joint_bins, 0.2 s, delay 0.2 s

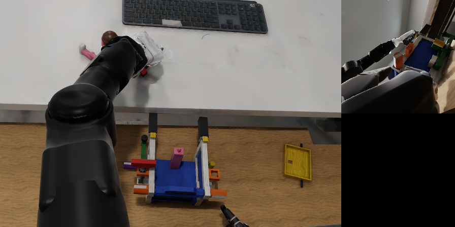R joints 9 -12 35 7 79 -5 -4, 304 -41 -43, 73 49 47, 55 0 -84, 23, tips -22 92 166, -23 137 174, -27 102 120, -46 104 116, -64 103 111. L joints -70 15 -71 67 45 -15 -4, 636 152 7, 22 16 -96, 77 -63 7, 18, tips -5 94 163, -4 135 174, 7 99 121, 26 105 118, 44 109 116. Camera 8 192 713, 57 -13 -81, -2 -99 14

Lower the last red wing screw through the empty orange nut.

128 128 128 128 128 128 128 76 128 128 128 128 128 128 128 128 128 128 128 128 128 128 128 127 138 131 105 124 134 114 0 128 128 128 128 128 128 128 128 128 128 128 128 128 128 128
